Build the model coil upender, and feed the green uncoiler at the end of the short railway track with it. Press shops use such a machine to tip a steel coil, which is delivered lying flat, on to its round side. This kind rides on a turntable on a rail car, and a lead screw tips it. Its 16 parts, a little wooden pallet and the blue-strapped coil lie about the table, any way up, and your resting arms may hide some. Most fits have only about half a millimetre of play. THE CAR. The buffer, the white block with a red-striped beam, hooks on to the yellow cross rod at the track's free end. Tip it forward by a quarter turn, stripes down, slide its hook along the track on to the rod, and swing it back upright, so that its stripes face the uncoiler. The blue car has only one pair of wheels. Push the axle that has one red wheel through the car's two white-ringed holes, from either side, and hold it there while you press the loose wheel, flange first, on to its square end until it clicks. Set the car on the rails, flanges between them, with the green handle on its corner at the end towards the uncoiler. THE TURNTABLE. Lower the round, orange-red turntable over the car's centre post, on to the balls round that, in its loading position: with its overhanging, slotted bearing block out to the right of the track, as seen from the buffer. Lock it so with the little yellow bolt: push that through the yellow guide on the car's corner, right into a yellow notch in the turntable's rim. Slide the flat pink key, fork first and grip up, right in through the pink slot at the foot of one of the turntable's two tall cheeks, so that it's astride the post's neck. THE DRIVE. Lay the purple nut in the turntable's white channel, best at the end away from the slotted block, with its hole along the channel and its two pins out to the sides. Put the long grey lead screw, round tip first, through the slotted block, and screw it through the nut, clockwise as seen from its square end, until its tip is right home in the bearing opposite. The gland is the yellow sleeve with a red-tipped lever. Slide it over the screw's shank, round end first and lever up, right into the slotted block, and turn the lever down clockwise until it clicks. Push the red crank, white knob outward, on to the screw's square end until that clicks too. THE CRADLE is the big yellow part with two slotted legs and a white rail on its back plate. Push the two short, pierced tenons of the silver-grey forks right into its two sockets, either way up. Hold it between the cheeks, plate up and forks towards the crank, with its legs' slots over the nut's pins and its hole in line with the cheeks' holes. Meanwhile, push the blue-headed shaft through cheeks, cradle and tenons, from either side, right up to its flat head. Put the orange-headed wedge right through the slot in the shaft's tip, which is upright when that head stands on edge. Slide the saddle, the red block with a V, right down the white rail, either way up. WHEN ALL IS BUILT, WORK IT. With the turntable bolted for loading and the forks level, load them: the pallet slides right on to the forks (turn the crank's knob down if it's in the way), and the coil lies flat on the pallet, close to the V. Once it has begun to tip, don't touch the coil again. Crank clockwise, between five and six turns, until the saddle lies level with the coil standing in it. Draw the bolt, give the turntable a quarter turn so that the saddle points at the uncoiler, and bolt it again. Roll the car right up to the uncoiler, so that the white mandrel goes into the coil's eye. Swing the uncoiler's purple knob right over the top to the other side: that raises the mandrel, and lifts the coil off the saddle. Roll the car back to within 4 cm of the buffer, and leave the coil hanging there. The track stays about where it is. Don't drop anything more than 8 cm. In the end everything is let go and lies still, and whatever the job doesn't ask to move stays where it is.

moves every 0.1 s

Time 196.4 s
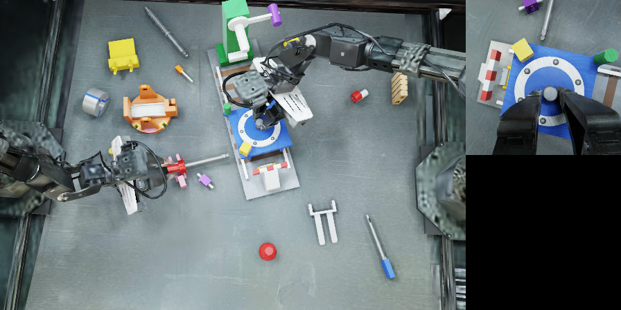C576 R514720320459583463451514586016 L472732301582550527471495596015

R505506505500501497490
R505505505
R505505505
R505505505
R505506504
R505506505500501497490
R505505505
R505505505
R505506505
R505506505
R505505504
R505505504
R505506505
R505506505
R505506505
R505506505
R503503503500501499490
R500502500500500500490
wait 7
L502497497500499498490
L503495494501499497490
L504493492501498497490
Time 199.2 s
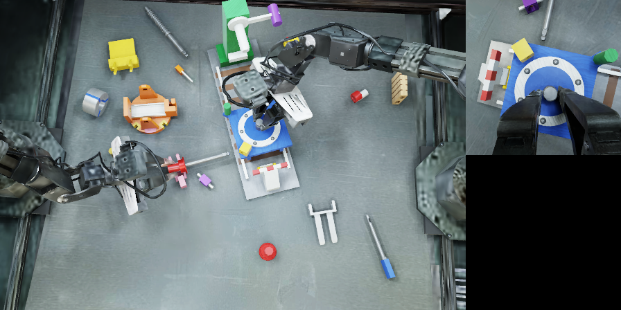C576 R514720320459583463451514586016 L473731300583548529469496595015

L504494491501499497490
L506495494
L507497498
L508498501
L507499502
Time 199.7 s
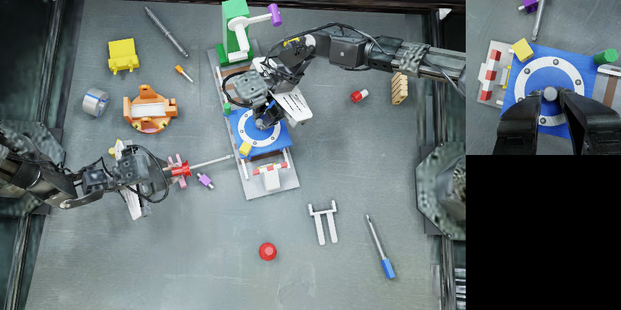C576 R514720320459583463451514586016 L475729299584546529468497595015

L504501502
L503500500
hold
hold
hold
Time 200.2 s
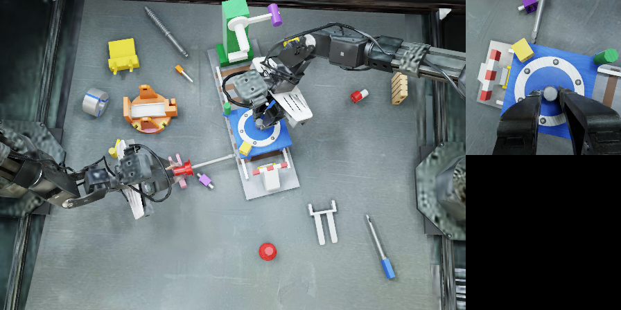C576 R514720320459583463451514586016 L476729299584546529468497595015

hold
hold
hold
hold
L501501501501500502490
L503501503501500504490
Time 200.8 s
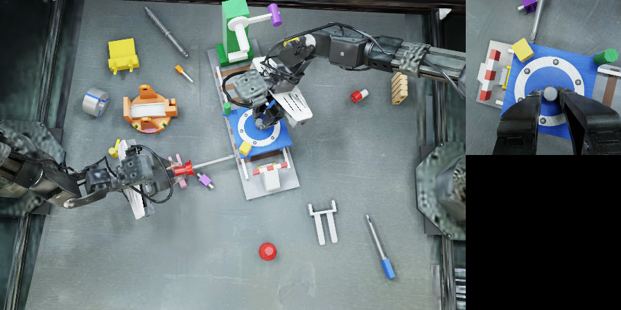C576 R514720320459583463451514586016 L476729299583547529469495595015

L505501504501500503490
L508498503
L506497501
L506498501
L507499501
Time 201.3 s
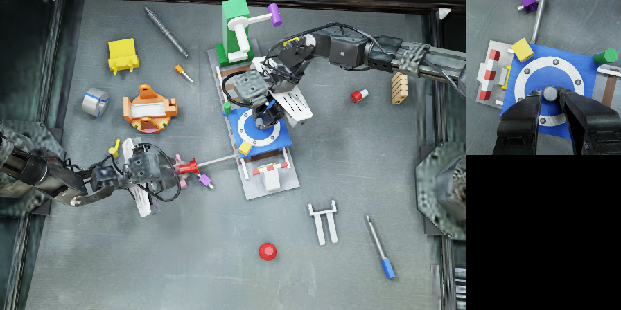C576 R514720320459583463451514586016 L479729300582548530469494595015

L505500501
L502500500
hold
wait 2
L504499500
L506500501
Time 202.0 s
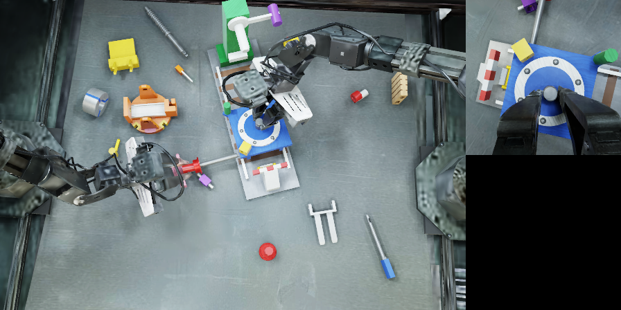C576 R514720320459583463451514586016 L480729300583548530469494595015

L507501503
L507501503
L508499503
L508499502
L508499502
